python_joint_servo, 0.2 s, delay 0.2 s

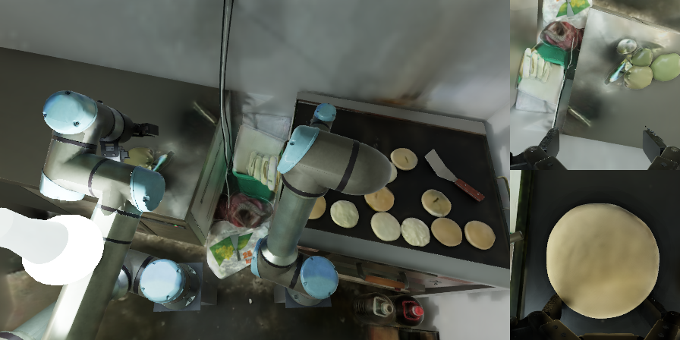R joints 68 -65 114 -139 -90 -196, 545 -305 5, 0 0 -100, -10 -100 0, 88. L joints 72 -126 112 -103 -82 -16, 375 294 434, 47 1 -88, -2 100 0, 88. Camera -84 -20 1094, 46 -3 -89, -2 -100 2
right.servo_j([1.184, -1.136, 1.991, -2.432, -1.569, -3.416])
right.gripper.move(0.088)
left.servo_j([1.265, -2.202, 1.948, -1.794, -1.426, -0.276])
left.gripper.move(0.088)

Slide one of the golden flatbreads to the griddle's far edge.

right.servo_j([1.199, -1.087, 1.907, -2.396, -1.569, -3.391])
